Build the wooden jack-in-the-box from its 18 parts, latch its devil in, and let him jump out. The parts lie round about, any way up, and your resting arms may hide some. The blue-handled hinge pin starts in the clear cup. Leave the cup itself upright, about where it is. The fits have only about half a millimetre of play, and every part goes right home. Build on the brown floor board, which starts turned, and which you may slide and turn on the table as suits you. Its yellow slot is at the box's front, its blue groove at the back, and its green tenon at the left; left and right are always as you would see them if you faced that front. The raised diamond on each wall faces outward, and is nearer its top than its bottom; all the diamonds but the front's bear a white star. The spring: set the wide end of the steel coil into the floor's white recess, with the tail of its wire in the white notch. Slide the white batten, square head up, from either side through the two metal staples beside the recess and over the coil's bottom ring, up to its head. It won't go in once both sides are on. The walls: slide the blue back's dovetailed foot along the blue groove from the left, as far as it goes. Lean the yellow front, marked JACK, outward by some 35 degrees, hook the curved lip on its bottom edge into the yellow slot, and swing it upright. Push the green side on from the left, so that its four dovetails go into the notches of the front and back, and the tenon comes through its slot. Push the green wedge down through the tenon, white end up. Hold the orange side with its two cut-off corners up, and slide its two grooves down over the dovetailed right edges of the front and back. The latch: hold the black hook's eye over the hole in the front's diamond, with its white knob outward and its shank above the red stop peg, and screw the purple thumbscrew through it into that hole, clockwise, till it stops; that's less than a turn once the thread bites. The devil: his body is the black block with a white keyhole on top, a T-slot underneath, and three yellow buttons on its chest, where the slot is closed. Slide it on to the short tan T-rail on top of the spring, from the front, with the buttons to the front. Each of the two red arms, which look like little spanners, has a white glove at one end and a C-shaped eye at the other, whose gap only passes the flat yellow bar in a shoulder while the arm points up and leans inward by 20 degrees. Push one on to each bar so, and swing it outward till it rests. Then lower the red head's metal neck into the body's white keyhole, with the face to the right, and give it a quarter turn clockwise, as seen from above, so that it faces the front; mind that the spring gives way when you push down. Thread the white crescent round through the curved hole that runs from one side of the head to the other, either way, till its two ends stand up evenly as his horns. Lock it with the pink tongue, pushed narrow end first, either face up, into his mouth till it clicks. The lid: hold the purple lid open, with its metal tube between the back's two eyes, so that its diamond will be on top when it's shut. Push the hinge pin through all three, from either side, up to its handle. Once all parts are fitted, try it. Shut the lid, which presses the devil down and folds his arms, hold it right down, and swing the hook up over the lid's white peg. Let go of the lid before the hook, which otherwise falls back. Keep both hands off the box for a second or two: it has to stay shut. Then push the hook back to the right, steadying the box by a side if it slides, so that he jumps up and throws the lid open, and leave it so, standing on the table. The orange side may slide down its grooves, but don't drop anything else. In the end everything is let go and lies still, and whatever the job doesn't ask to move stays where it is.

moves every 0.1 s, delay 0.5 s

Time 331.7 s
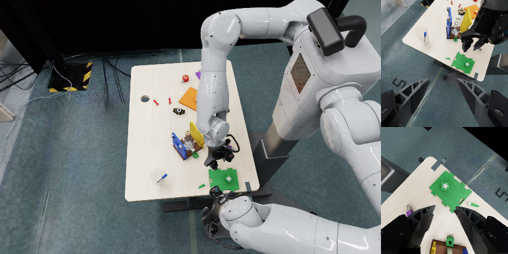C560 R530749342519597483431501428047e521627407 L517717297482591538585495552060e596621253

hold
hold
hold
hold
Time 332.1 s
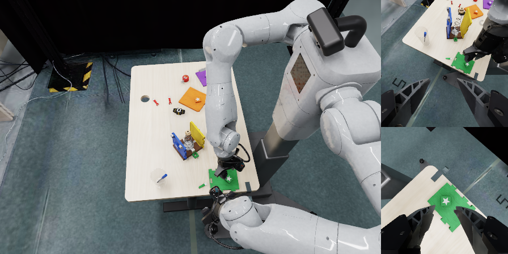C560 R537752336520597483434501425047e522633401 L517717297482591538585495552060e596621253

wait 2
R501507499
R502514498
R504519498
R505519497
R505516498500500500500e502519501
R504511499e500515504
R504508498
R502508498
R502507499
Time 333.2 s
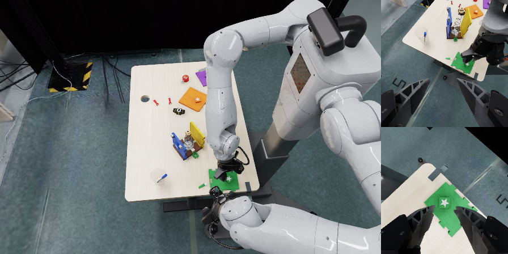C560 R537757335519597483433500425047e523637399 L517717297482591538585495552060e596621253

R503506500
R502505500e500509504
R502505500e500511505
R502505499
